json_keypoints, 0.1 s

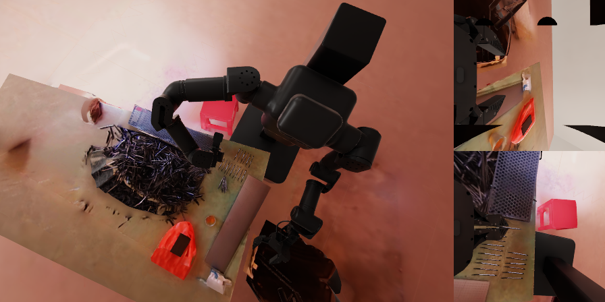R 206 -265 100, -21 -9 -97, -23 97 -4, 3. L 599 212 154, 82 -17 -54, -18 -98 3, 108. Camera 341 -132 1186, -16 -8 -98, -47 88 0
{"right": {"points": [230.9, -254.4, 216.5, 208.4, -276.0, 100.0, 203.0, -253.6, 99.2]}, "left": {"points": [500.0, 231.8, 219.0, 587.5, 148.9, 156.1, 610.5, 274.6, 152.3]}}

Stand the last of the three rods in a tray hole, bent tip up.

{"right": {"points": [222.5, -257.9, 237.6, 210.1, -276.3, 119.2, 205.2, -255.8, 118.4]}}
